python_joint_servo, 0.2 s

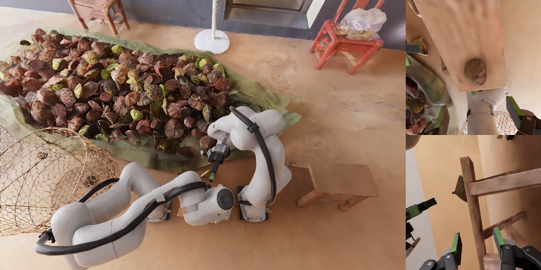R joints 38 23 -10 -145 50 79 -81, 69 -35 165, -94 34 1, -1 0 -100, 52. L joints -45 -58 -49 -147 -29 87 33, -64 34 292, 12 26 -96, -97 22 -6, 88. Camera -195 33 1257, 46 -2 -89, 0 -100 2
right.servo_j([0.665, 0.393, -0.176, -2.535, 0.874, 1.371, -1.419])
right.gripper.move(0.052)
left.servo_j([-0.787, -1.008, -0.859, -2.566, -0.501, 1.518, 0.584])
left.gripper.move(0.088)

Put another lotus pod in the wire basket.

left.servo_j([-0.804, -1.003, -0.892, -2.613, -0.544, 1.580, 0.612])
left.gripper.move(0.087)
